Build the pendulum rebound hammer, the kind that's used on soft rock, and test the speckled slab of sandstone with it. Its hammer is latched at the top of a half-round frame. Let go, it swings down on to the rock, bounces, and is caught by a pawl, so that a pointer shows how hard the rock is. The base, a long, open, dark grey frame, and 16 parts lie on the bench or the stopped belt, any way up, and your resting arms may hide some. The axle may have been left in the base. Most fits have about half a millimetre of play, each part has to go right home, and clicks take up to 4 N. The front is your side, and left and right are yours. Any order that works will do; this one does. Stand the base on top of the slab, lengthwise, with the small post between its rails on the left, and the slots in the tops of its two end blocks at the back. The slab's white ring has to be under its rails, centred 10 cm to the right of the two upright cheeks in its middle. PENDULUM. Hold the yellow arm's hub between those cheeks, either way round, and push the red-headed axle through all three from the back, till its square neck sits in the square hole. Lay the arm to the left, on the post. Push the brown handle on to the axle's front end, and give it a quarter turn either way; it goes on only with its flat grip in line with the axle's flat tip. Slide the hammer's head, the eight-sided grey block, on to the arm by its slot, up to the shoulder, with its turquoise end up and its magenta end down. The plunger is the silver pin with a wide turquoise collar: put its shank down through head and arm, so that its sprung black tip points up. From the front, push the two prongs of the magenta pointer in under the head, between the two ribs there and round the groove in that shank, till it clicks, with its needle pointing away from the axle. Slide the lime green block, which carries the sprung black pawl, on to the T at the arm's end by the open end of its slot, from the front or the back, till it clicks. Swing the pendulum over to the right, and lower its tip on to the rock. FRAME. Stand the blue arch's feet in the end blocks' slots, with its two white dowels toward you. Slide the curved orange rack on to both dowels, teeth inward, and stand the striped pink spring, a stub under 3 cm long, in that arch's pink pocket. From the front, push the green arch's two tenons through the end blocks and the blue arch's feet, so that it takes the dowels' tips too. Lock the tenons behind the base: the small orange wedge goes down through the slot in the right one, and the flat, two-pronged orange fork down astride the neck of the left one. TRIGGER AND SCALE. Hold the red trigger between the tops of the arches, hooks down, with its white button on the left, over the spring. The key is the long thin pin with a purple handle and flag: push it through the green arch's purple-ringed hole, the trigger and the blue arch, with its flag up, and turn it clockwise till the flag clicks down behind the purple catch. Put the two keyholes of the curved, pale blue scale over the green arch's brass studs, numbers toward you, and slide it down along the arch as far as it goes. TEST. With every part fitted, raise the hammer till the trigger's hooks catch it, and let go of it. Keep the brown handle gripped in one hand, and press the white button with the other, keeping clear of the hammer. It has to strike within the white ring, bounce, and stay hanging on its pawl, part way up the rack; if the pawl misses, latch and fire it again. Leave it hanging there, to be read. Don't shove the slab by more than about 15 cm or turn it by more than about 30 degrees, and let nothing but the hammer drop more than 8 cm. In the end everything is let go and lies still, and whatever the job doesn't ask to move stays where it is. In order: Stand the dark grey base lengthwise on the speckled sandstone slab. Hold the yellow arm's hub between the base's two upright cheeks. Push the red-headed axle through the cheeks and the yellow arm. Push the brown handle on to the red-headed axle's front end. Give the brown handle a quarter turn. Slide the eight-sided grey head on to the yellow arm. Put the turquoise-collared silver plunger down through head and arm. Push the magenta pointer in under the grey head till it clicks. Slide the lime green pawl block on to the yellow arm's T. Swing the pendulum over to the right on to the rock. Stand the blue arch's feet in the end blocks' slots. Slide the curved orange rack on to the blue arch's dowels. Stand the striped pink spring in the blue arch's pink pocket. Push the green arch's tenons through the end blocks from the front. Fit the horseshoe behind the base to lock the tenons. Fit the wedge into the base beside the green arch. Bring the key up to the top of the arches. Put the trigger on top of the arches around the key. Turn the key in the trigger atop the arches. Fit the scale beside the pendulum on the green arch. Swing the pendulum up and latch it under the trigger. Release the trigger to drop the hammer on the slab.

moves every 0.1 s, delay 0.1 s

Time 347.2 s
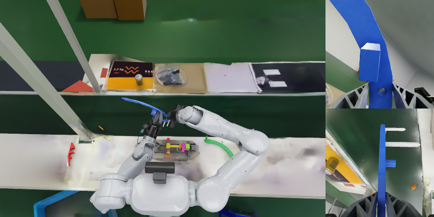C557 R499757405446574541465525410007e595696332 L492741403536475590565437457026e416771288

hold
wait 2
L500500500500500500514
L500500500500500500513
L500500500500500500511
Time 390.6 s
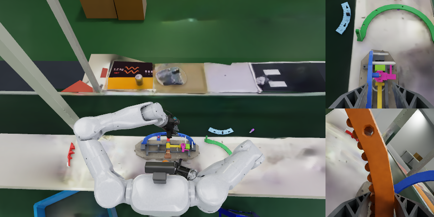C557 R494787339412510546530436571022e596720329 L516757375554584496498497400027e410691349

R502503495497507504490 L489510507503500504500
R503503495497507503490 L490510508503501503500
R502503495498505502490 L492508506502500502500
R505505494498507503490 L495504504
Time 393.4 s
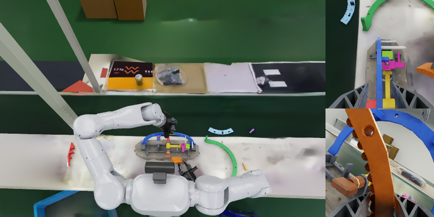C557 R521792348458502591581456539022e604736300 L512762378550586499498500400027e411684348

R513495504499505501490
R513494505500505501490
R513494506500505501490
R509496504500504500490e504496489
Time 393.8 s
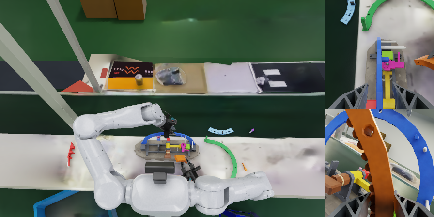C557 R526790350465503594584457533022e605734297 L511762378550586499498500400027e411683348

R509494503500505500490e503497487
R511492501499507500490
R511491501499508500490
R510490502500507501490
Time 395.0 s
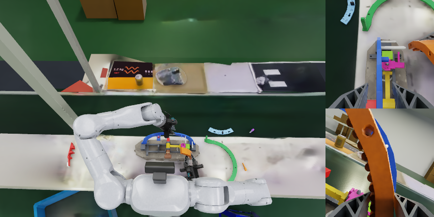C557 R534785355493502600590457507022e604739291 L512762378550586499498500400027e411683348

R502502505500501500490e500502488
R505503502
R503503502
R502502504500501499490
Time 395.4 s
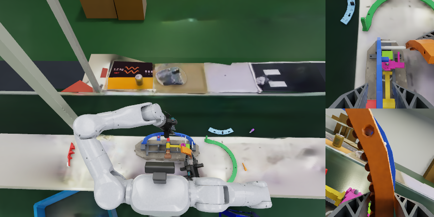C557 R535785357494502600590457506022e604740288 L512762378550586499498500400027e411683348

R503502504e499503491
R502501505e498503489
R503503502500501500490
R503503502
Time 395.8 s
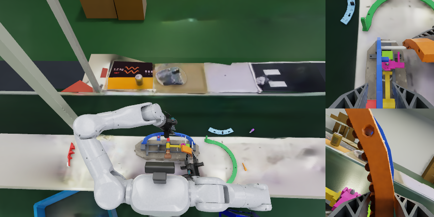C557 R536786359495502600590456505022e604740287 L512762378550586499498500400027e411683348

R502502503500501500490
R501502504
R501501504500501500490e497504491
R501501504e497504489 Le502495500
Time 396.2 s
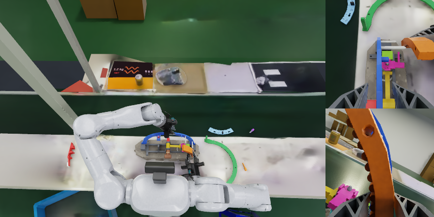C557 R537786361497502600590456504022e603741286 L512762378550586499498500400027e412683348

Le502496500
R499501499
hold
hold
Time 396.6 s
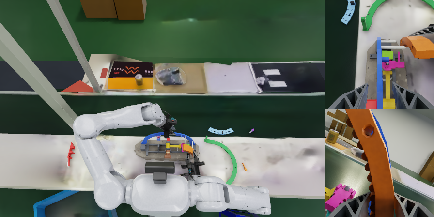C557 R538787361497502600590456503022e603741284 L512762378550587499498501400027e412683348

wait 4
R500500501501501501490 L502503500500500500490
R500500503 L503506500500500500490
R501501504 L503508499500500500495
R501500504 L503507499
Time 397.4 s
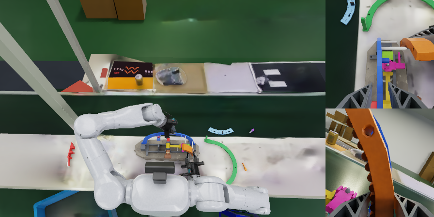C557 R537787361498502600590457503022e603742283 L512763378550586500498501400017e413683348

R501499504e498503492 L503506499
R501499503e498503490 L503506499
R502502501501501500490 L503505500
R501502501 L502505500
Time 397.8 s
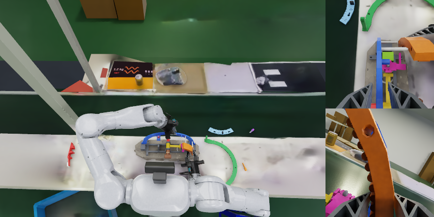C557 R537787363498501600590457502022e602743282 L514765378550586500498501400017e414684349

R501501502 L502505500
R501500502 L502505500
R501500502 L502505500
Re498502491 L502505500
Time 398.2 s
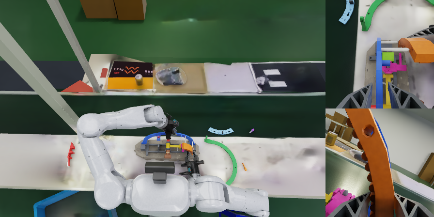C557 R537787363498500600590457502022e602743281 L514767378550586500498501400017e414685350

Re497503489 L502505500
R502502499 L503505500
L503506500
L502505500
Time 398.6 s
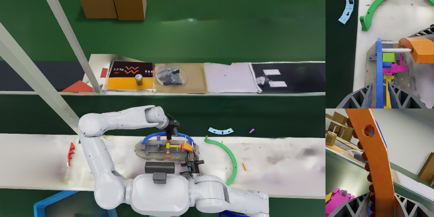C557 R537787363498500600590457502022e601744279 L515768378550586500498501400017e415686351

L501503500499500501483
L500502500500500501483
L500501499500500500494
L500501499500500500494
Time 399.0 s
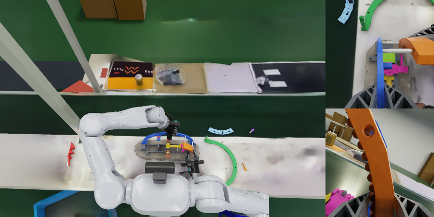C557 R537787363498500600590457502022e601744279 L516769378550587500498501400007e416686351

L500501500500500500494
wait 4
R500500501
R500500503501500500490
R500500504
R500499504
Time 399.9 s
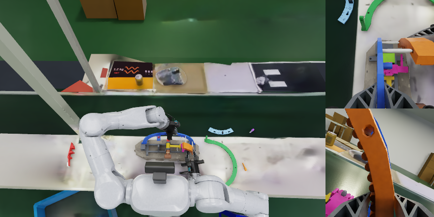C557 R537787364498500600590457501022e601744278 L516769378550587500498501400007e416686351

R501499504
R501499504e498502494
R501499504e497503493
R500500503
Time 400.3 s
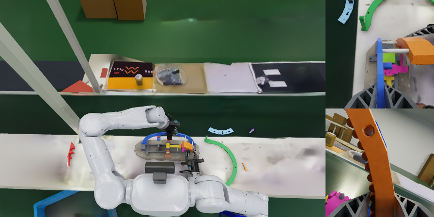C557 R538787366498499600590457502022e601744278 L516769378550587500498501400007e416686351

R500500502
hold
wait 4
R500500504
R500500507500501500490
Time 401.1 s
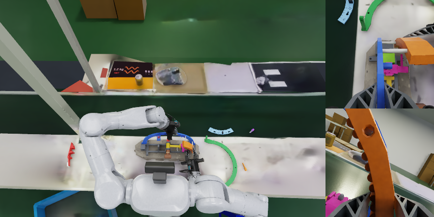C557 R537787366498500600590457501022e600745277 L516769378550587500498501400007e416686351

R500500506
R500500505
R500500506
R500500506
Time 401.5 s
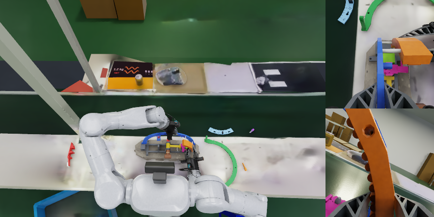C557 R538787369499499600590457501022e600746278 L516769378550587500498501400007e416686351

R500500504
R500500504
R500500504e498503496
R500499505e497503496
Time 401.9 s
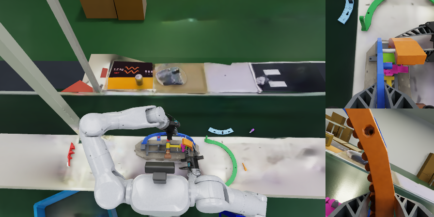C557 R538787371499499600590457501022e599746278 L516769378550587500498501400007e416686351

R501500504
R500500504
R500500504
R500500505
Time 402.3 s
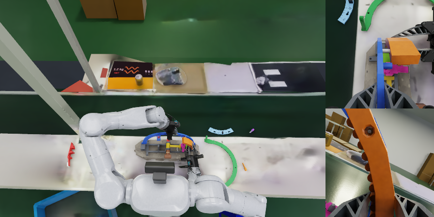C557 R538787372499500600590457501022e599747278 L516769378550587500498501400007e416686351

R501500505
R500500503
R500500503
R500500504
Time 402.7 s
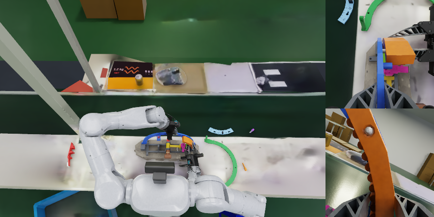C557 R538787374499499600590457501022e599747278 L516769378550587500498501400007e416686351

R500500504
R500500502
hold
hold
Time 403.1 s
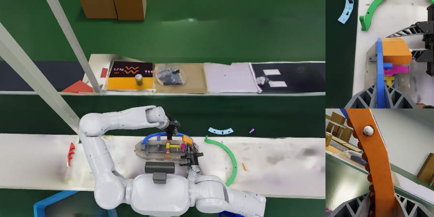C557 R538787375499499600590457501022e598748278 L516769378550587500498501400007e416686351

hold
hold
R500500501500500500514
R500500501500500500508
R500500500500500500505
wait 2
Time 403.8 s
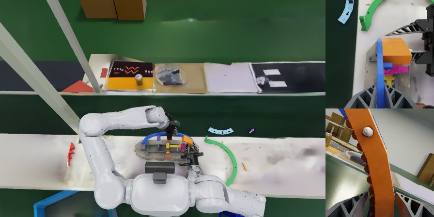C557 R538787375499499600590457500029e598748278 L516769378550587500498501400007e416686351

hold
R500500496 L499501499500500500516
R500500493 L499501499500500500516
R500500491 L500501500500500500512
R500501492
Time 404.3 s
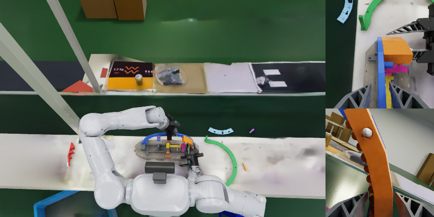C557 R538787373499499600590457500029e599747278 L516769378550587499498500400021e416686351

R500501493
R499500493
R499500494
R499500495 L499497500
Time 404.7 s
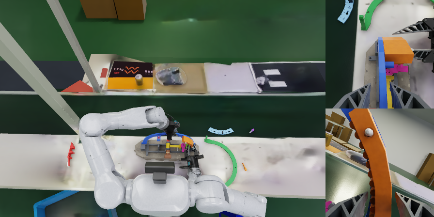C557 R538787371499499600590457500029e599747277 L516769378550587499498501400021e416686351

R500500495 L498496500
R500500494 L497495500
R500500494 L497495500
R499500494 L497495500
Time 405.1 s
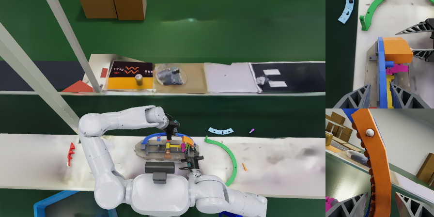C557 R538787369499499600590457500029e599746276 L515768378550586500498501400021e415685350

R499500494 L497495499
R499500494 L497494499
R500500494 L498494500
R500500494 L498494500
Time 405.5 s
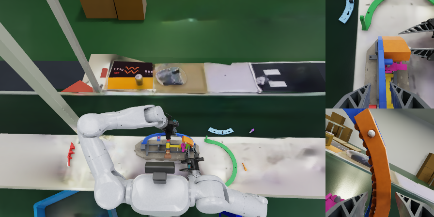C557 R538787367499499600590457500029e599746276 L514766378550587500498501400021e414685350

R500500496e499500494 L498496500
R499500498e498501495 L499498500
R500499500
hold
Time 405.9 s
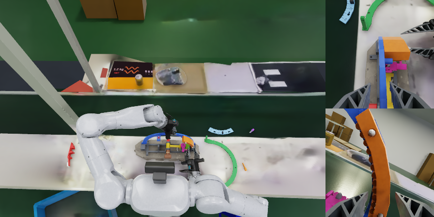C557 R538787366499499600590456500029e599745274 L513766378550587500498501400021e413684349

L496492499
L491484500
L490478504502503501500
L490477507505506502500
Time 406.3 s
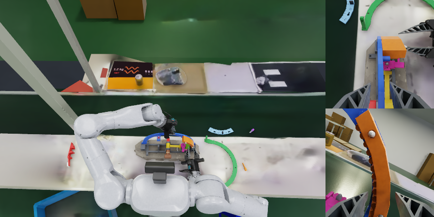C557 R538787366499499600590457500029e599745274 L511761378549587499496501400021e412681347

L489474513508509504525
L487472516510512505525
L487477519511513505514
L487484520511513506500
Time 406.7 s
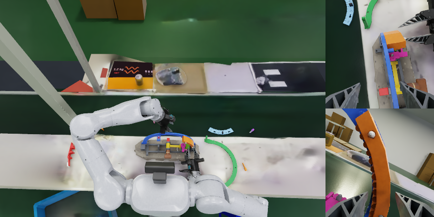C557 R538787366499499600590457501029e599745274 L506751383544590502479513403046e413675345

L485498522510513507500
L485508524510514506500e504503504
L483518524509514507500e504509507
L484522523507514506500
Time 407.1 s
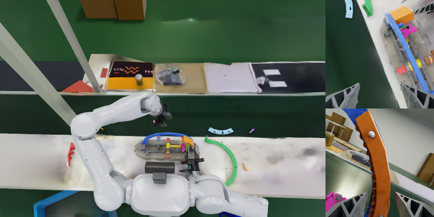C557 R538787366499499600590457501029e599745274 L499752393536593508457524413046e415673345

L490515513504508504500
L489516514504507504500
L487519520507512506500
L489516514504508505500
